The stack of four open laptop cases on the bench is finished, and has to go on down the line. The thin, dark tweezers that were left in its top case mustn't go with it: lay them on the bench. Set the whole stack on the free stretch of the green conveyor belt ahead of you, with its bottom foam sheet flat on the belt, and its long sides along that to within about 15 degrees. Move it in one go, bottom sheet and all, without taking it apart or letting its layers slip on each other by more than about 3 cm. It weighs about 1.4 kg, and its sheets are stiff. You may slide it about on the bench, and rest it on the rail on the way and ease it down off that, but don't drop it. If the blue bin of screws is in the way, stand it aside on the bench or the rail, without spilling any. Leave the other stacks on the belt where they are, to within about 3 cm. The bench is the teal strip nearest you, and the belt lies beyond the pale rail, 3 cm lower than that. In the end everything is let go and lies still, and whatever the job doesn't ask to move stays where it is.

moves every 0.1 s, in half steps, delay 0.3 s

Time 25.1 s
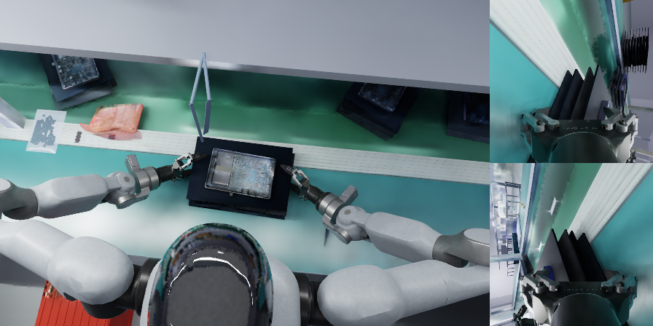C571 R538797345441549564534587465091e633694264 L469797354574548546541412525089e361692289

R474466504503496506491 L525468494503504493491
R475460506505496505491 L526462498503504493490
R475464506505496507490 L528466498503506493490
R475470506505496507490 L528472498503506493490
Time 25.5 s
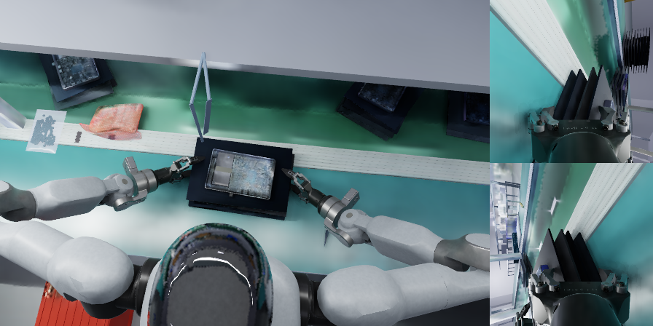C571 R539797343441549564534587465081e634695261 L468797353575548546541412526080e361692289

R474474504505496505490 L526476496501504494490e499506494
R474474504505496505490 L526476496501504494490e499506494
R474474504505496505490 L526476496503504493490
R474476504505496505490 L528478496503504493490
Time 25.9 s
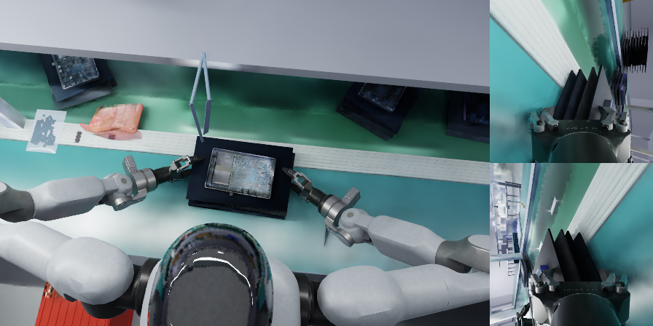C571 R539795343441549564534587465080e634694260 L468796353575548546541412525080e360691288

R474476504503496508490 L526478496501504494490
R474476504503496508490 L528478496501504492490
R474476504505496505490 L528478496501504492490
R474474504505496505490 L528476496503504493490
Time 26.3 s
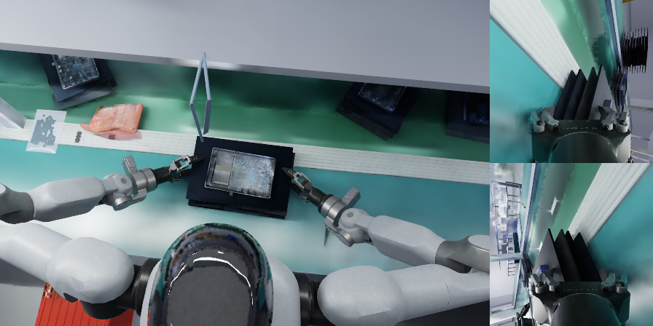C571 R539795344441549564534587465080e634694260 L468795353575548546541412525080e360691287

R474474504505496505490 L528476496503504493490
R474476504505496505490 L526478496503506493490
R472476504505496505490 L526478496501506494490
R472476504503496508490 L526478496501504494490
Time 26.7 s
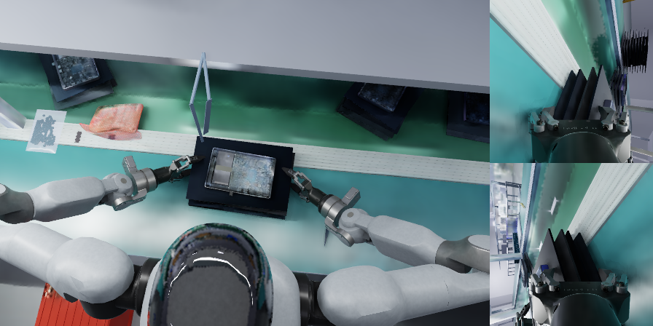C571 R539795344441549564534587465080e634694260 L468796353575548546541412525080e360692287

R472476502503496508490 L526478496501504494490
R472476502505496505490 L526478496503504493490
R472476504505496505490 L528478496503504493490
R472476502505496505490 L527478494501504494490
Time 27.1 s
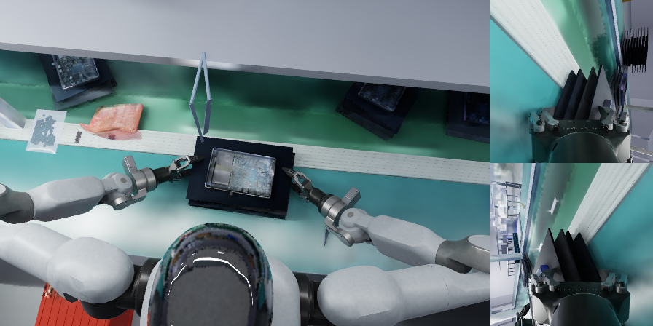C571 R539795344441549564534587465080e634694260 L468795353575548546541412525080e360691287

R474476502503496508490 L527478494501504494490
R472476502503496508490 L527478494501504494490
R470466517503494508490 L532468507501506492490
R469456531505494507490 L538458520503506491490
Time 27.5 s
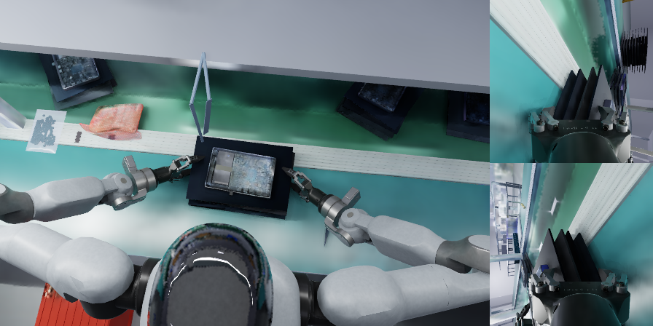C571 R539795344441549565534587465080e634694260 L468795353575548546541412525079e360692287

R471448559507494507490 L540450546505504491490
R473452571505492507490 L540454558503504491490
R470456555505492507490 L539458542503506491490
R470464555507494507490e493516519 L540466544503506493490
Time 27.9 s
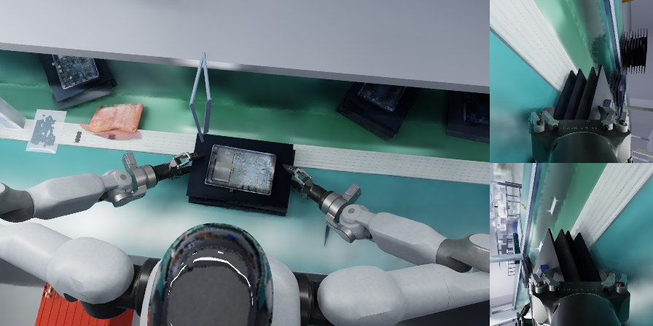C571 R539793347441549564534587464080e634693261 L469794356575548546540412525079e360691287

R470474564505494507490e488524526 L539476553501504494490
R471470573505494507490 L540472562503504493490e519526527
R470468576505492507490 L540472562503504491490e518530523
R470470576505492507490 L540474562503504491490
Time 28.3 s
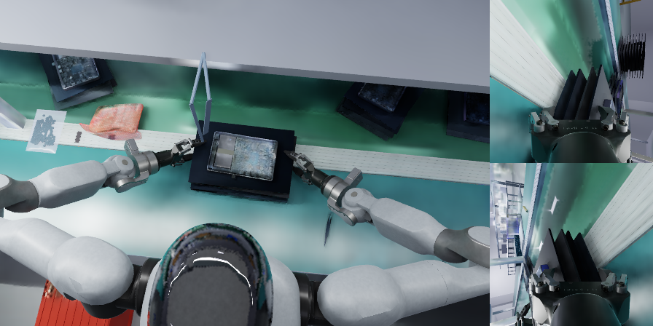C571 R541791359440549564534587465080e633694265 L470792367575548547540412526079e362692291

R470470576505494507490 L542472562503504491490
R468470576505494507490e481532533 L543470564503504491490
R468468580505494507490e479536532 L543470566503504491490
R468468576505494507490 L545470564503504493490e526532526
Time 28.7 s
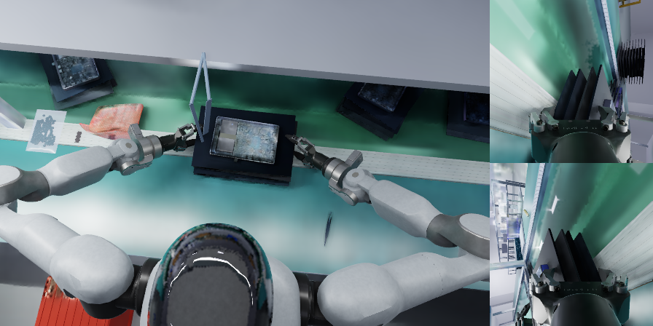C571 R542791373440549563534587465080e631697272 L471792381574548547540412526079e366697297

R467470574505494507490 L545470564503504493490e528538524
R466470576505492507490 L545472564501504492490
R463470575503492508490e470536537 L544472562501504492490
R463468575506494509490e467542534 L545470564503504491490
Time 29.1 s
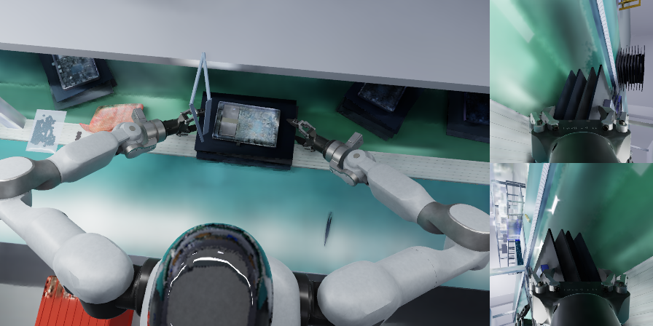C571 R543791387439549563535587466080e627702278 L473791395573548548540412526079e371701303

R464468577506494509490 L547468565503506491490e541536530
R461470573504494510490 L546470561503504491490e543540526
R459468575506494509490 L547472563502502489490
R460474577504494510490e449538547 L549476563500504490490
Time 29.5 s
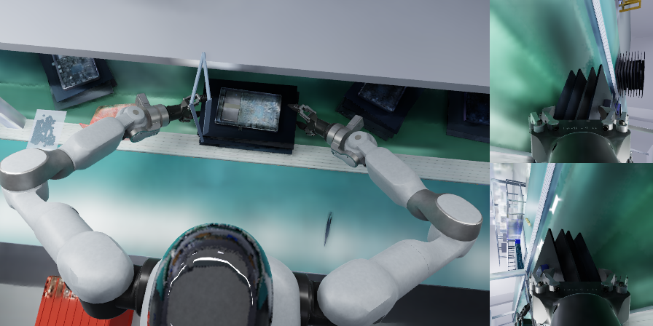C571 R545791401439549562535587466080e622708285 L474792408573548549540412527079e377705309

R458470555506494509490e460534531 L545474543502504489490
R456478541506494509490 L544480532503504491490e537526516
R455496534504492510490 L546496523501506492490e543534515
R455508525504494510490 L545508515500504490490
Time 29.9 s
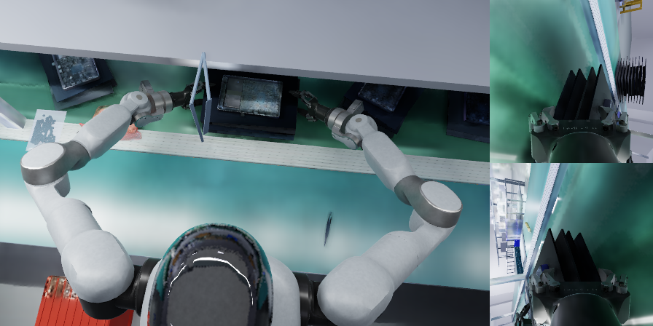C571 R546792415439549562536587466080e614712293 L475792421573548549539412527079e385711314

R451510512504494510490 L543512501502504489490
R450500502504494510490 L541502491501506492490
R452494502504494510490e481520505 L543494493501506492490
R452492502504494510490e481520505 L543492493501506492490
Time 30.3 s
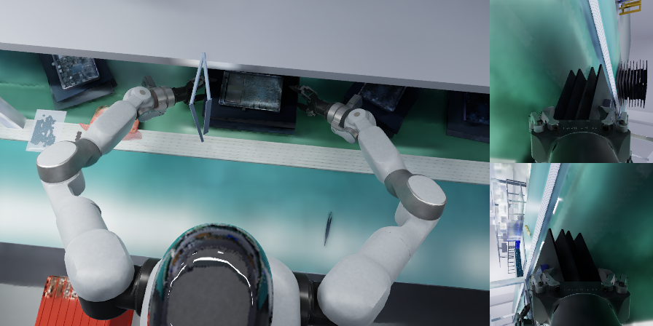C571 R547797420438549562535587467079e609716297 L476797426573547550539412527078e391716316

R452492502502494510490 L543494491501506492490
R454486501503494508490 L539488492501506492490
R460482502503496506490 L538486494501506492490
R462484502503496506490 L533488493501504494490
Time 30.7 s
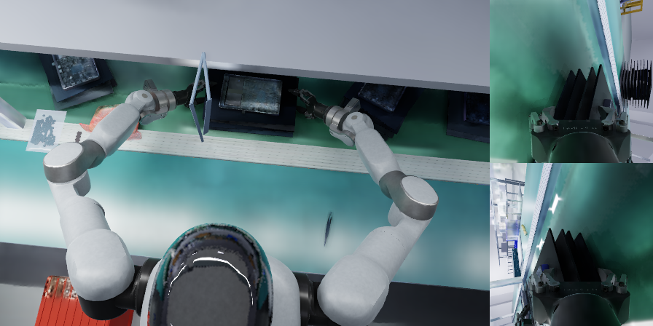C571 R547802420438549561535587466079e606719298 L476802426572548550539412528078e394718317

R466488501503496506490 L531490493501504494490
R470490501503496506490 L529490493501504496490
R468486503503496506490 L528488496501504496504
R468484503503496506490 L530486495501504494500
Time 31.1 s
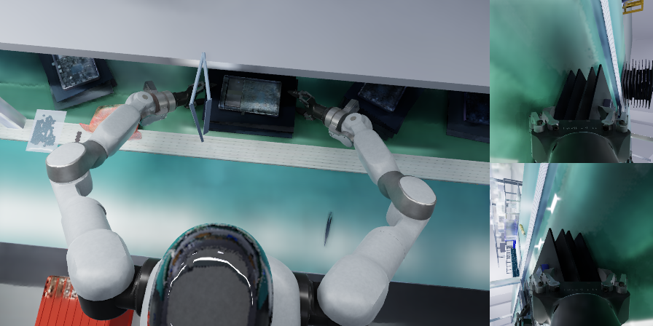C571 R547803420438549561535587466079e605720298 L475803426572548549539412528078e395719317

R468484501503496506490 L529486493501504494490
R468484501503496506490 L529486493501504494490
R468484501501496506490 L529486493501504496504
R468484501501496506490 L529486493501504496500
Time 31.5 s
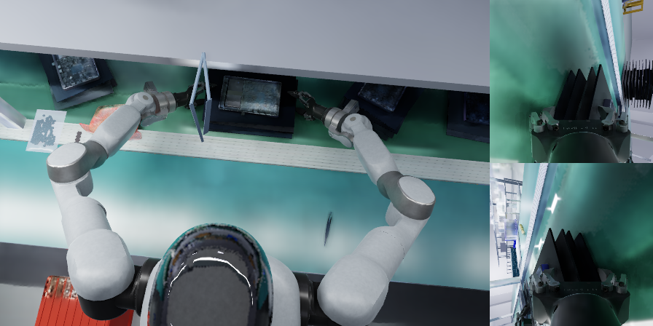C571 R547804420438549561536587466079e605721298 L475804426572548550539412528078e395719317

R468484501503496506490 L529486493499504494490
R468484501503496506490 L529486493499506494490
R468484501503496506490 L529486493499506494490
R486488502500498502514 L512490498502502498514
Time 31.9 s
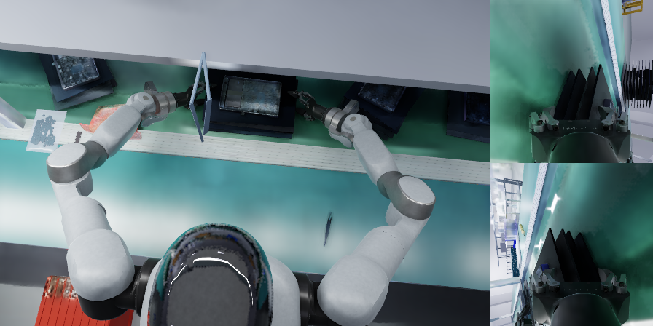C571 R547804420438549561535587466079e605720298 L475804426572548550539412527078e395719317

R504494501500500500500 L494494501502500502500
R512490500502500500521 L486492500500500500521
R522490498502500500514 L476492502500500500514
R532482495500500500508 L465484499500500500508
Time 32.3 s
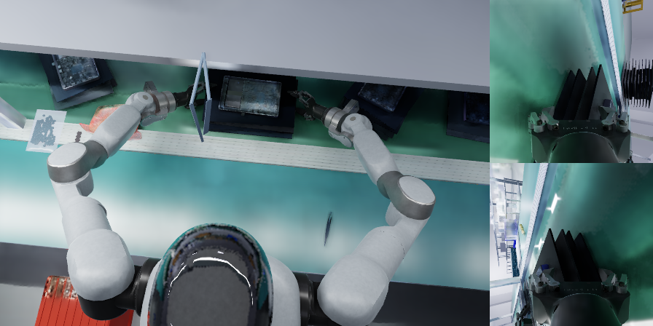C571 R546803420438549561535587466085e605720298 L476804426573548549539412527084e395719317

R537476492 L459478496
R539460478 L459460482
R533446464 L467446469
R520438460 L478438463
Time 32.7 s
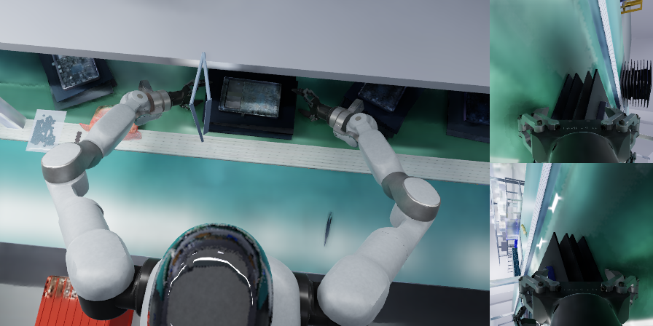C571 R551801419438549561535587466101e608718296 L470801426573548549539412527100e391717316

R510438462 L491438459
R501454471 L501456465
R499468482 L502470477e478494475
R497486492 L504486489e490504485
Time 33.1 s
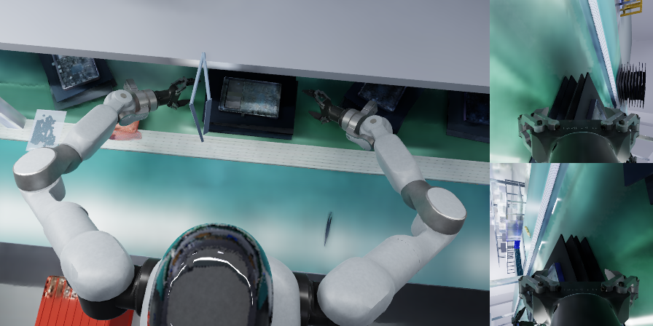C571 R558791412438549561536587466101e617712288 L462791420572548550540412528100e381711310

R500494498 L501496496
L501502496
hold
hold
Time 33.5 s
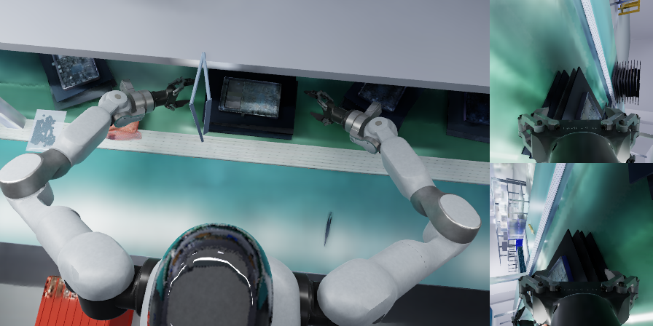C571 R558786408438549561535587466101e622709284 L462786417573547550539412527100e376709305

hold
hold
hold
hold
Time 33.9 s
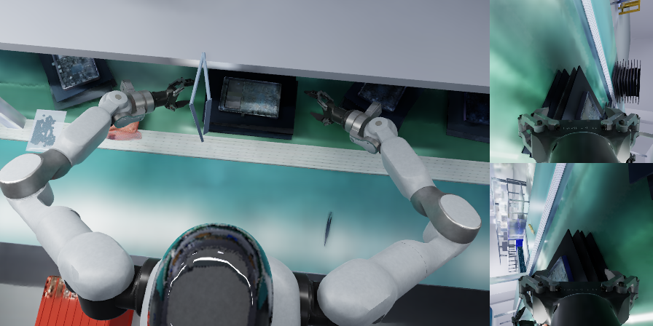C571 R558786408438549561535587466101e622709284 L462786416573548549539412527100e376709305

hold
hold
hold
hold
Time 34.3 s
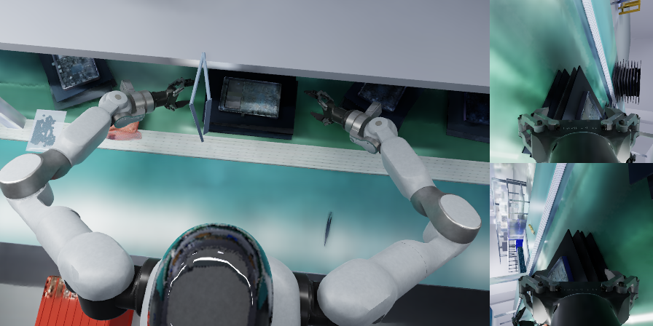C571 R558786408438549561535587467101e622709284 L462786416573548549539412527100e376709305

hold
hold
hold
hold
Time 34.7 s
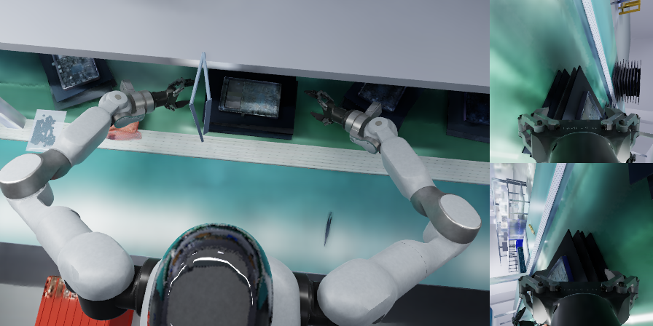C571 R558786408438549561535587467101e622709284 L462786416573548549539412527100e376709305

hold
hold
hold
hold
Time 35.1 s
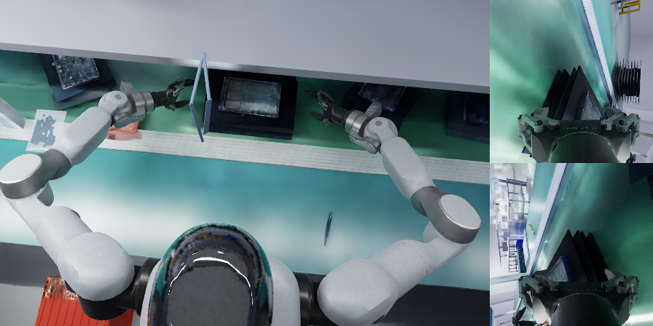C571 R558786408438549561535587467101e622709284 L462786416573548549539412527100e376709305

done
